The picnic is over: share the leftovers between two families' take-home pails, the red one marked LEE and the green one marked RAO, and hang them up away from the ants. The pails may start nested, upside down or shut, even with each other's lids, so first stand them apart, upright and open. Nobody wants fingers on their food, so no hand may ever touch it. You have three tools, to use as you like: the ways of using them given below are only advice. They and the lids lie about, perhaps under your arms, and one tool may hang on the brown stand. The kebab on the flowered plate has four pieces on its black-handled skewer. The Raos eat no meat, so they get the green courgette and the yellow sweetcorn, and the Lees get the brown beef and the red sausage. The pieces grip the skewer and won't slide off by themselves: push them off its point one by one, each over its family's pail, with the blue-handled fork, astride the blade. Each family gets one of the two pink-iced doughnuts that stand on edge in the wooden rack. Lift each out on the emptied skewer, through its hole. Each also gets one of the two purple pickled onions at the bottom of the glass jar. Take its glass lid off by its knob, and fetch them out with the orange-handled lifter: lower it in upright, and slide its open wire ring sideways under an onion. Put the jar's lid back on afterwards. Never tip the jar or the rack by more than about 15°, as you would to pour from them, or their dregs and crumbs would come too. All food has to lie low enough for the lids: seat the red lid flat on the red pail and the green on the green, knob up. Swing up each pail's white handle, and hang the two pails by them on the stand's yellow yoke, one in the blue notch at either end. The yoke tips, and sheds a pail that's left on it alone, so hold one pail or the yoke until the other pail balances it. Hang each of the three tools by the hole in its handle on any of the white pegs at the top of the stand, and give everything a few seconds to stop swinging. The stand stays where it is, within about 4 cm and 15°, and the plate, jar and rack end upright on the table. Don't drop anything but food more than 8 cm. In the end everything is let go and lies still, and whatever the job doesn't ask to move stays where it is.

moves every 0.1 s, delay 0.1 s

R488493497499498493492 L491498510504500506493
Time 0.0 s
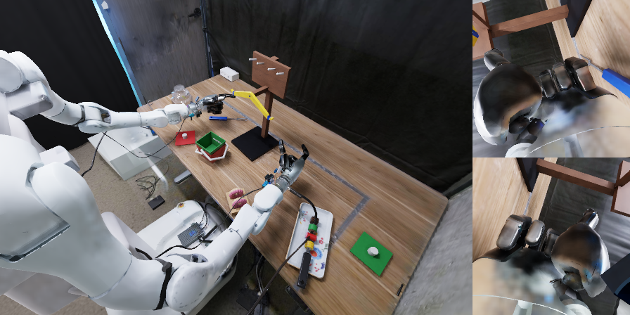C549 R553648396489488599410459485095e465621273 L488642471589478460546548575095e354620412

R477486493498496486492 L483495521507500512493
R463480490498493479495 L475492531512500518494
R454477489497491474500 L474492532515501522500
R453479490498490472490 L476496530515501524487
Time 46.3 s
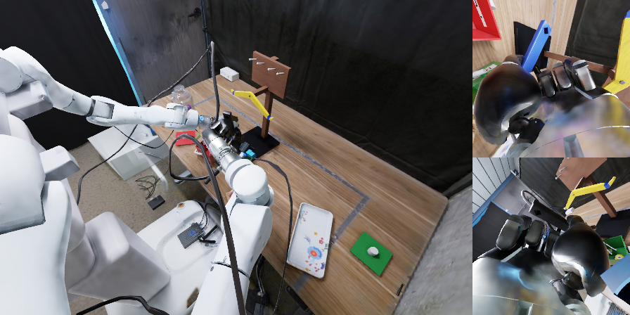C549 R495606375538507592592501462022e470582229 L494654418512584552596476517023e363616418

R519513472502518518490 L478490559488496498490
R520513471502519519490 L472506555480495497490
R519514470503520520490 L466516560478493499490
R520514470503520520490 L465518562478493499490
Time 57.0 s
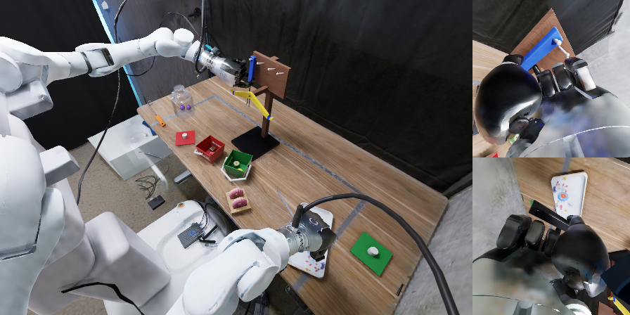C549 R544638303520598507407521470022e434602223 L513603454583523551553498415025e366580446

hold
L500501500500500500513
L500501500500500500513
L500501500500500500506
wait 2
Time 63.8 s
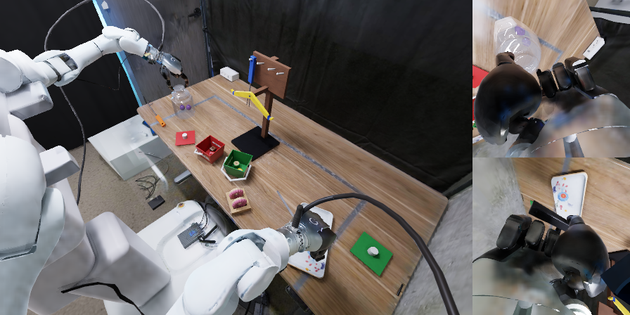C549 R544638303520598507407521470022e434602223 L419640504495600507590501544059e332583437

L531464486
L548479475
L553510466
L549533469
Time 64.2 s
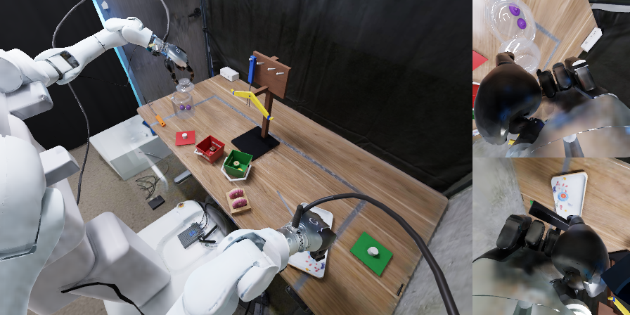C549 R544638303520598507407521470022e434602223 L432630497496600508589500545059e334584438

L540551473
L535556476
L525556483
L519555486
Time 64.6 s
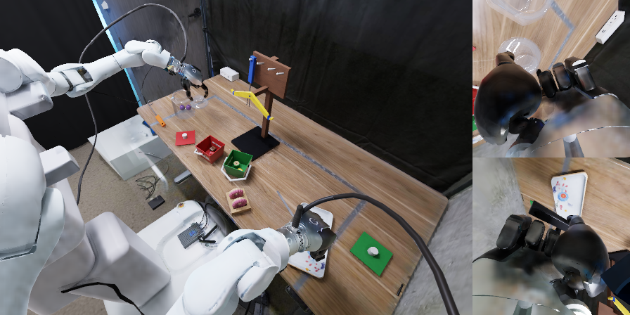C549 R544638303520598507407521470022e434602223 L448651488496600509590500544059e341595434

L511546492
L506538495
L503527500
L501521501
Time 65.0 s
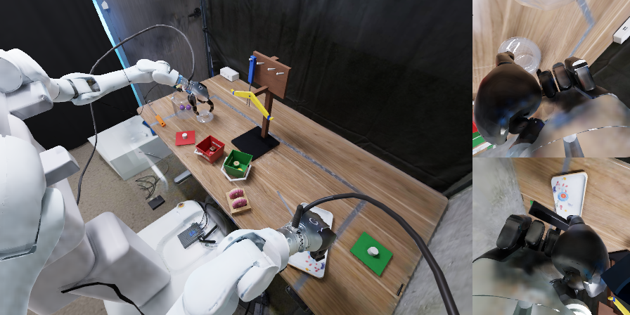C549 R544638303520598507407521470022e434602223 L452669484496600508590500544059e345601431

L501509502
L500501502
hold
hold
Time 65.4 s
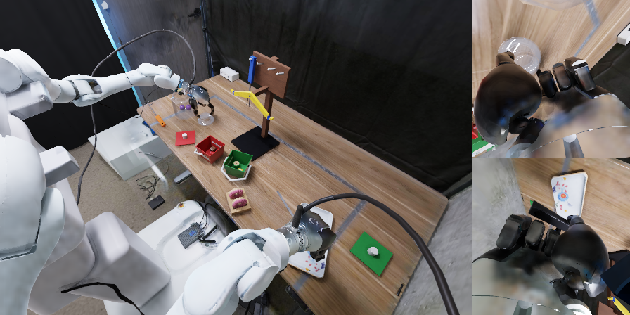C549 R544638303520598507407521470022e434602223 L452673484496600508590500544059e346603431

hold
L499500501500499500528
L499500501500499500528
L500500501500500500521
L501498501
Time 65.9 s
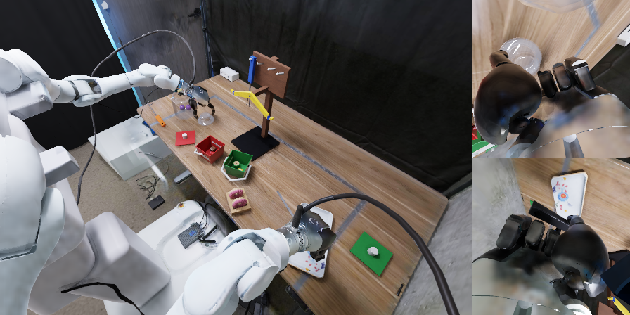C549 R544638303520598507407521470022e434602223 L452673484496600508590500544078e346603431

L501498501
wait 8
L500484498
L500468497
L481460497505498500494
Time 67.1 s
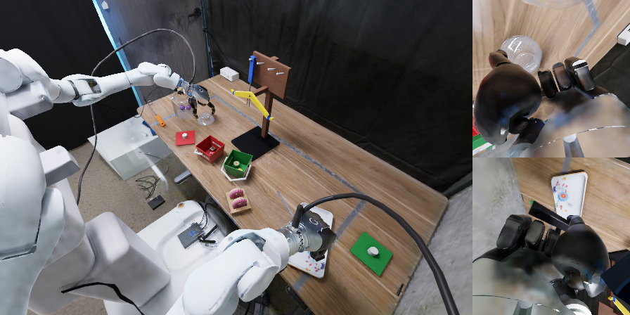C549 R544638303520598507407521470022e434602223 L452669483496600507590500544080e344602430

L461462496508495501494
L448477491509494501491
L447486490510495501494
L444496490510494501489
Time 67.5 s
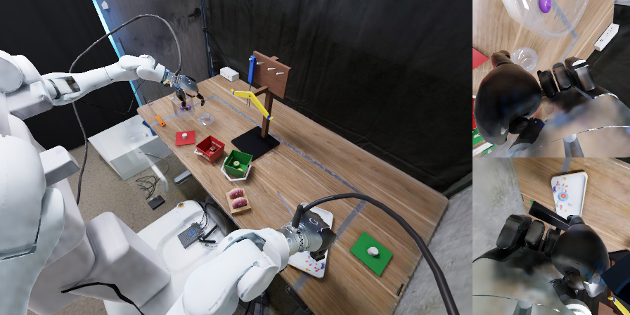C549 R544638303520598507407521470022e434602223 L437657482495598517586496550071e326598425

L444499491509494501491
L438507490509493501490e450493454
L434511490511492501494e451494445
L438519488510493501495
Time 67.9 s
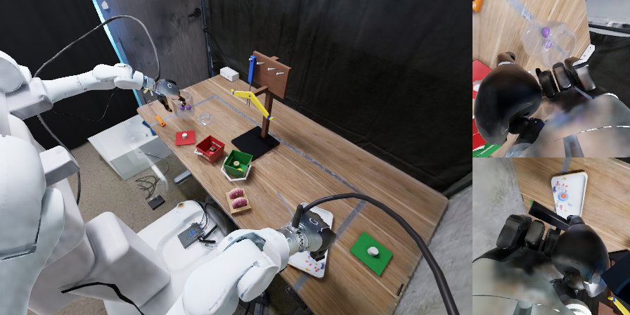C549 R544638303520598507407521470022e434602223 L413658479491594532581489557054e306596409

L445522488508494501500
L461519492505496501500
L474515494502497501500
L486508497502498500500
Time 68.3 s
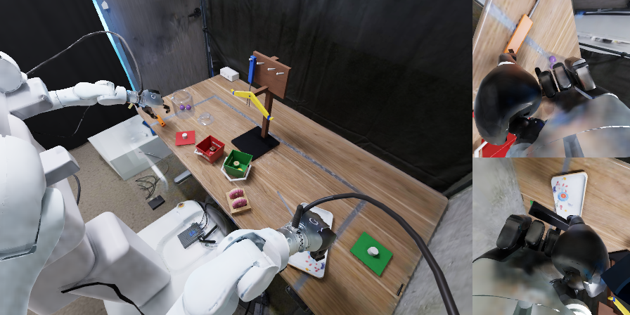C549 R544638303520598507407521470022e434602223 L394666475487591540577484561049e295595392

L490506498
L495503498
L497502499
hold
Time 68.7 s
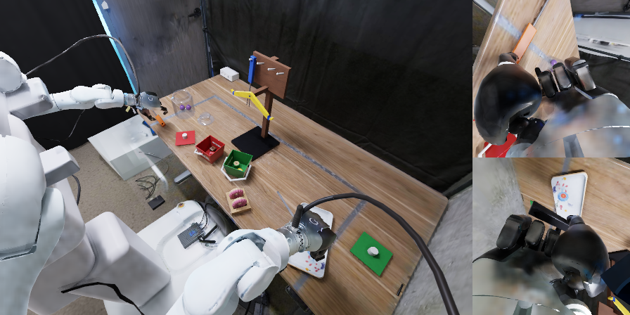C549 R544638303520598507407521470022e434602223 L391667475487590541576482562049e293595389

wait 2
L497513505500499500491
L496524509500499500491
L496522506
L497518505499500500494
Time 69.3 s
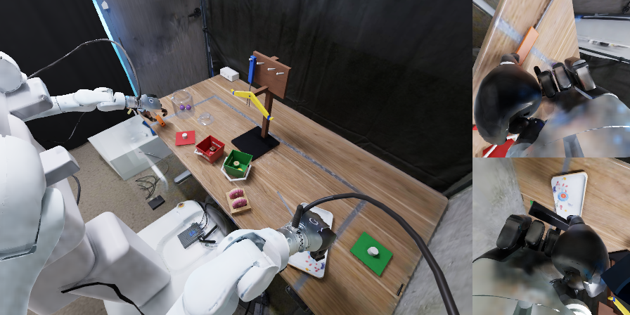C549 R544638303520598507407521470022e434602223 L390674477486590541576483563039e295597389

L499515506500500500493
L498515506
L499512504
L499510503
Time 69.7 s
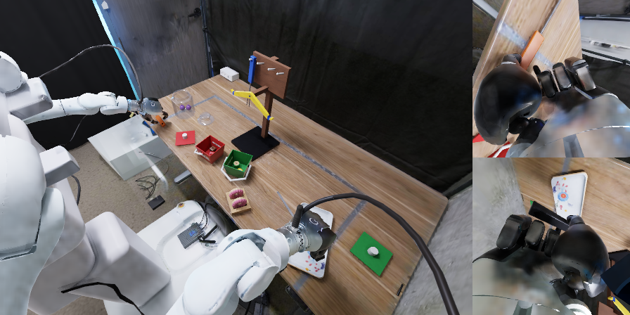C549 R544638303520598507407521470022e434602223 L389679479487590541576482563032e296598390

L500506502
L500505502500500500495
L500505503500500500495
L499507504
